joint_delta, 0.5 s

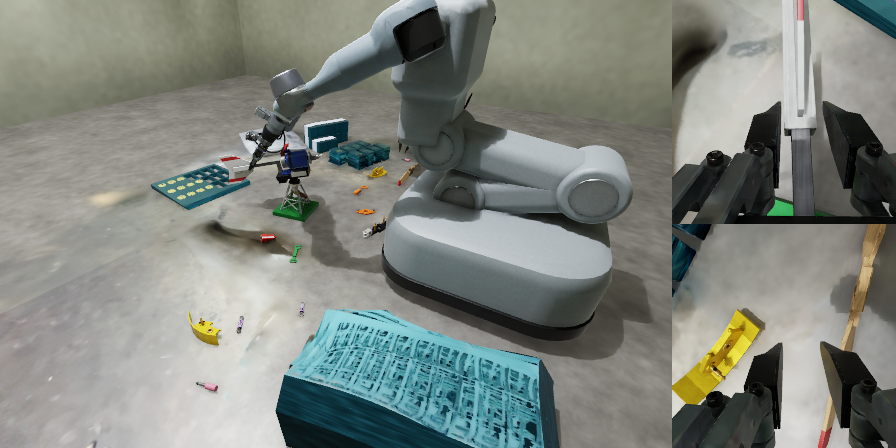R joints -17 2 -75 108 156 31 28, 242 -532 148, 24 -31 -92, -95 -26 -16, 25. L joints 1 -77 57 -58 -120 2 -66, 671 92 200, 50 24 -83, 43 -90 1, 26. Camera -277 1069 770, 41 -73 -54, -87 -49 1

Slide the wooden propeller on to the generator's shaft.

R427566568402608487528501 L500500500500500500500501
